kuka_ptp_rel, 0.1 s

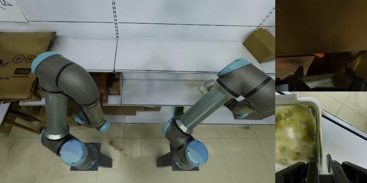R joints 37 -51 116 -167 -76 -78, 513 -648 122, 32 0 -95, -44 89 -15, 20. L joints 59 -59 153 -213 -46 -30, 479 394 228, 64 43 -63, -32 90 29, 88. Camera -80 9 1193, 48 -2 -87, 0 -100 2

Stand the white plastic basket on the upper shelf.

R: PTP_REL {A1 0.00, A2 0.15, A3 -0.01, A4 -0.14, A5 0.00, A6 0.00}
R: GRIP(20.6)
